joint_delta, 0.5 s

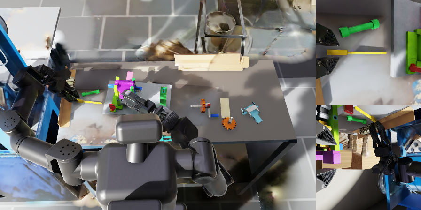R joints 1 -22 25 -136 59 -12 34, 390 78 191, 60 80 -4, 8 -2 100, 45. L joints -72 62 -71 -67 19 -6 -86, 489 363 32, -5 -47 -88, -99 12 0, 22. Camera -323 -65 1276, 52 -1 -85, -2 -100 0

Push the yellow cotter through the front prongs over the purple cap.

R472495524512496521500466 L508495496498499503509478
